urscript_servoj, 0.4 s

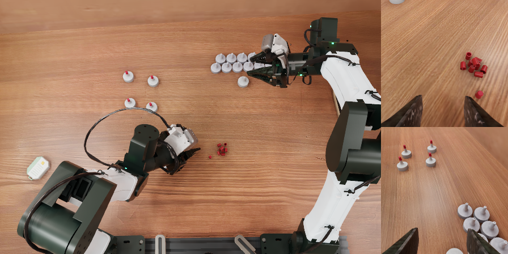R joints -4 122 92 -42 -61 -69, 458 -143 137, 22 87 -44, 97 -26 -3, 43. L joints -26 97 20 40 31 18, 269 23 51, 40 -75 -53, -87 -49 3, 37. Camera 27 9 911, 32 2 -95, -1 -100 -3
servoj([-0.0755, 2.1373, 1.5976, -0.7410, -1.0672, -1.2095]) # right
rq_move(136) # right
servoj([-0.4568, 1.6939, 0.3493, 0.6960, 0.5407, 0.3146]) # left
rq_move(151) # left

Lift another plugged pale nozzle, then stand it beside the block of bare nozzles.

servoj([0.0024, 2.0841, 1.6161, -0.9938, -1.1092, -1.4626]) # right
rq_move(182) # right
servoj([-0.1823, 1.7198, 0.5264, 0.4443, 0.8278, 0.5850]) # left
rq_move(99) # left
